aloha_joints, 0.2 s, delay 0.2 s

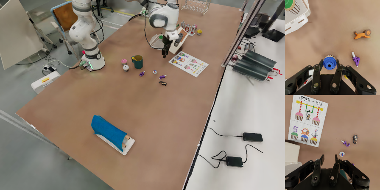R joints 16 18 8 -115 -4 132 24, 542 -282 137, -1 -4 -100, 7 -100 4, 46. L joints -41 5 6 -159 2 164 84, 323 312 30, 0 0 -100, -88 48 0, 52. Camera 861 -1148 858, -32 50 -81, 86 50 -3
[-0.710, 0.090, 0.102, -2.773, 0.029, 2.857, 1.458, 0.60, 0.283, 0.310, 0.147, -2.013, -0.078, 2.296, 0.412, 0.52]

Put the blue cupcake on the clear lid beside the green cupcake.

[-0.710, 0.090, 0.101, -2.773, 0.029, 2.857, 1.456, 0.59, 0.208, 0.317, 0.111, -2.040, -0.029, 2.354, 0.355, 0.52]
